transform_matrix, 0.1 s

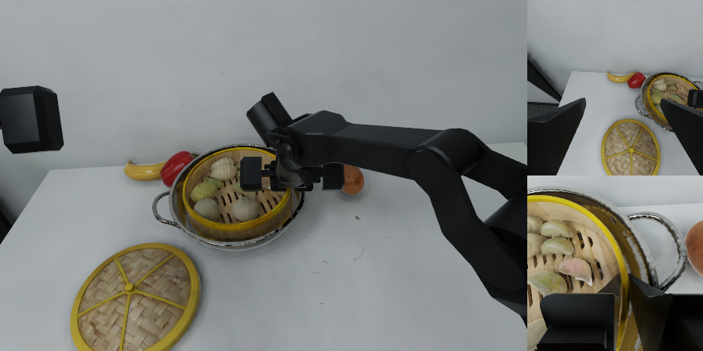R 497 -28 67, 53 4 -85, -3 -100 -7, 5. L 357 306 335, 76 3 -65, 3 -100 -1, 86. Camera 35 3 549, 71 3 -70, -3 -100 -8
right matrix: 0.847 -0.034 0.531 0.497 -0.066 -0.997 0.041 -0.028 0.528 -0.070 -0.847 0.067; gripper: 0.005
left matrix: 0.645 0.033 0.764 0.357 0.015 -0.999 0.031 0.306 0.764 -0.009 -0.645 0.335; gripper: 0.086

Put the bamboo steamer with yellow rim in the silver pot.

right matrix: 0.846 -0.034 0.532 0.497 -0.065 -0.997 0.040 -0.028 0.529 -0.068 -0.846 0.064; gripper: 0.000
